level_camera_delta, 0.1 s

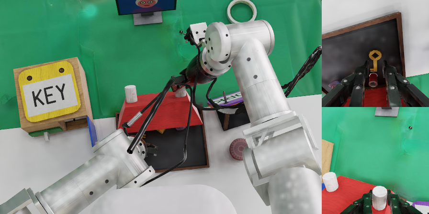R 53 1177 369, -29 96 3, 92 27 29, 31. L -63 1272 222, 4 97 24, -99 0 17, 28. Camera 1314, 0 97 26, 100 0 0

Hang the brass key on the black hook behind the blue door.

R500500500500500500469 L501503501500500500501
